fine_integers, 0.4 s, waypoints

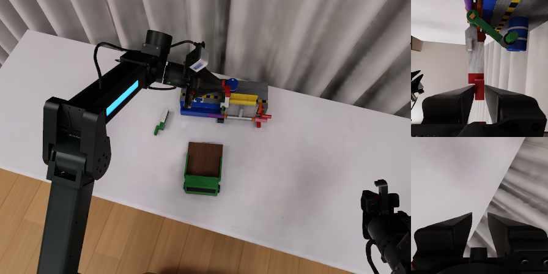R 314 -299 201, 71 -4 -71, 67 37 65, 21. L 543 45 169, 9 -97 -24, 99 11 -7, 13. Camera 149 6 763, 38 7 -92, 20 -98 0
31365,-29933,20097,13691,19967,5253,2054,54292,4488,16862,12668,14875,-10733,1331

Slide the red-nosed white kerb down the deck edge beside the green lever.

31384,-29935,20115,13687,19961,5250,2134,54227,4375,14628,12651,15188,-10757,0
